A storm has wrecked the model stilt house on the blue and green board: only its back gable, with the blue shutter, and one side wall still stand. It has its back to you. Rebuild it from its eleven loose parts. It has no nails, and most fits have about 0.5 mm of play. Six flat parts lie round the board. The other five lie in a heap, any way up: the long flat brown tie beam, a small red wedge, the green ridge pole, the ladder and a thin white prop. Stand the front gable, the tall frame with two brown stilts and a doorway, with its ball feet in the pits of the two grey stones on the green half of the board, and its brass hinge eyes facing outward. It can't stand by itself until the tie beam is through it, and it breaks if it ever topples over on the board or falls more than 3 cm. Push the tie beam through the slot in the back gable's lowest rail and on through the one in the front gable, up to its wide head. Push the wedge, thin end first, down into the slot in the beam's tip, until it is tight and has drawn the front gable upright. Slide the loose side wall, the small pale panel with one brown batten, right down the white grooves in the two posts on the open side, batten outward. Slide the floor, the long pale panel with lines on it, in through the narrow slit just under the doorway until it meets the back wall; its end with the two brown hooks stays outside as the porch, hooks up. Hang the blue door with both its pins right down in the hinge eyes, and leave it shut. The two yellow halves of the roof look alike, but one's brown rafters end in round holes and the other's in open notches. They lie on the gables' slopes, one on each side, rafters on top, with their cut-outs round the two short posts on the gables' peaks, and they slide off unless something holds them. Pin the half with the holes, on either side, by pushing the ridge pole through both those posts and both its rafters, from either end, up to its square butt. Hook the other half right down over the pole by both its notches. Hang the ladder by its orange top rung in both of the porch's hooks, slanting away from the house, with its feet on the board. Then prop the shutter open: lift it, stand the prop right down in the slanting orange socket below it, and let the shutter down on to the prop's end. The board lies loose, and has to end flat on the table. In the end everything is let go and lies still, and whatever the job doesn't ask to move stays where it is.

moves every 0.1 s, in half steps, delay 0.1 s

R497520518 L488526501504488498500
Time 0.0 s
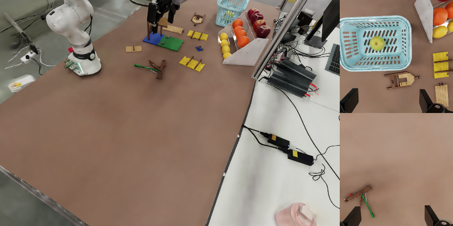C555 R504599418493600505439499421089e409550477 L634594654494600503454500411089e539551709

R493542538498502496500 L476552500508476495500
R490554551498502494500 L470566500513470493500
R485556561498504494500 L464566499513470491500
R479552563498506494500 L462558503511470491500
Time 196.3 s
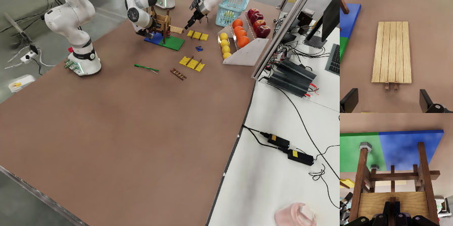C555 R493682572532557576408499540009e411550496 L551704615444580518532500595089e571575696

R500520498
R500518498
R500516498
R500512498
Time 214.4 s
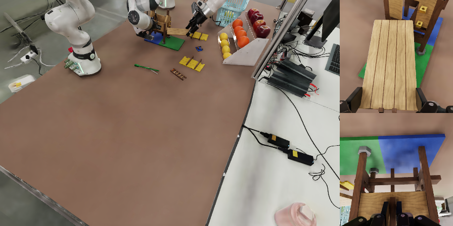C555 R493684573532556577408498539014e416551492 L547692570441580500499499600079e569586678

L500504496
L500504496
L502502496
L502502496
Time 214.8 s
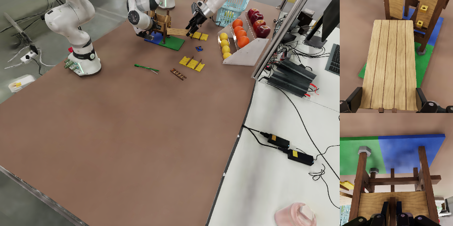C555 R493684573532556577408498539014e416551492 L547692570440580500500499600079e569587678

L502502496
L502502496
L502502498
hold
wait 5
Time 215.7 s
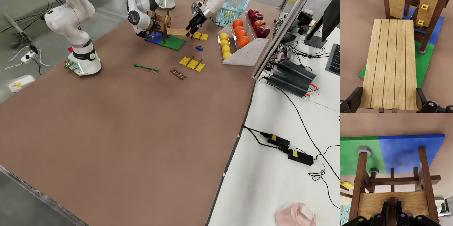C555 R493684573532556577408498539014e416551492 L547692570441580500500500600079e569587677

L504498504
L503496508498500498490
L503498510498502498490
L503498510498506498490
L503498512498508498490
L503496512500512500490
L501496512500516500490
L499496510502520500490
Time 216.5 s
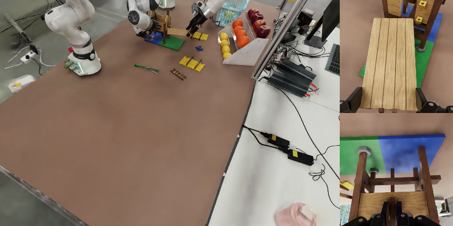C555 R493684573532556577408498539014e416551492 L548693570442581501503501600079e569587677

L497496508502522502490
L496496506504522502490
L494496504504522504490
L494496504504522504490
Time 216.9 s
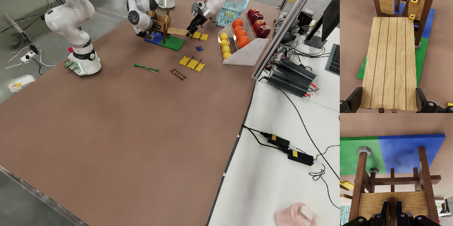C555 R493684573532556577408498539014e416551492 L548693570443582506512501599079e569589675

L494494502502518504490
L494494502502516504490
L498492506502512504490
L497492508504508502490
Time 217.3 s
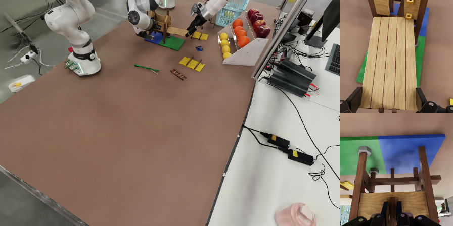C555 R493684573532556577408498539014e416551492 L547693569443582511521501598079e568592672

L499492510504506502490
L499492510
L499492510
L497492508
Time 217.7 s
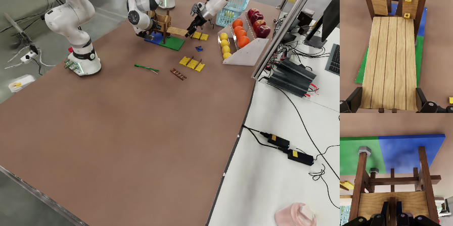C555 R493684573532556577408498539014e416551492 L547693569443582513522501597079e568593671

L498494506
L498494504
L498494504
L498496504
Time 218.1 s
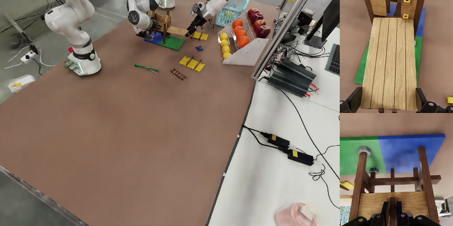C555 R493684573532556577408498539014e416551492 L547693570443581513523500597079e568593671

L498496504
L498498504
L498498504
L496498504
L496498504
L496498504
L496498504
L496498504
L498498504
L498498506
L498498506498502498490
L496498504498504498490
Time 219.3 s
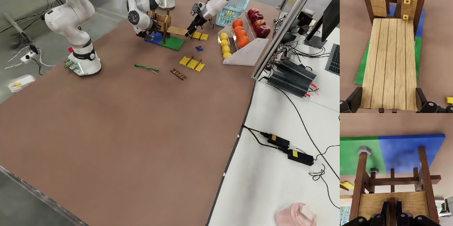C555 R493684573532556577408498539014e416551492 L547692570443581513523500597079e567593671

L492500503498506498490
L492500501500506496490
L490500501500508496490
L492502497500508496490
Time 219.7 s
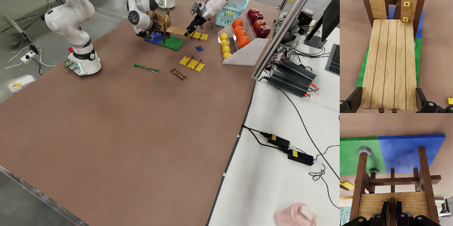C555 R493684573532556577408498539014e416551492 L546692570443581514525501597079e567593671

L492504493500510496490
L493504489500512494490
L489506485500514494490
L491508485500512494490
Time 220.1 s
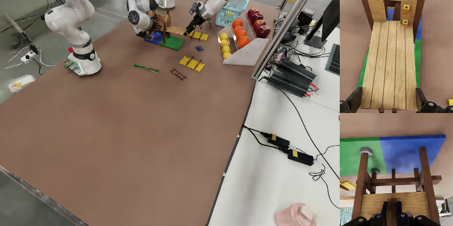C555 R493684573532556577408498539014e416551492 L544691569444581516529502596079e566593670

L491510483502514496490
L491512483502512496490
L493514481502512496490
L494514479502510496490
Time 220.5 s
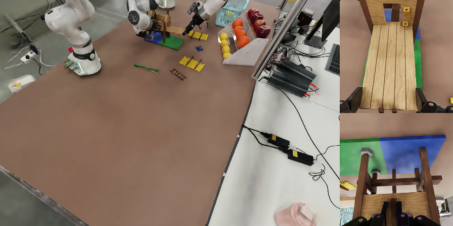C555 R493684573532556577408498539014e416552492 L543690568445581519535502594079e565595668

L495514482502506496490
L497514484
L499514486
L499514488
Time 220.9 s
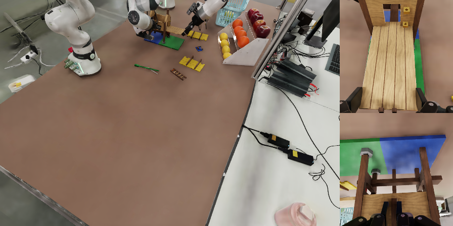C555 R493684573532556577408498539014e416552492 L542690568445581521538502593079e564596666

L501512488
L501512488
L501512488
L501512488
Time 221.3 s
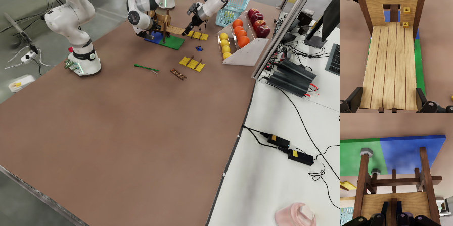C555 R493684573532556577408498539014e416552492 L542690567445581522538501592079e564597665

L503512490
L507508490
L511504493
L511500493
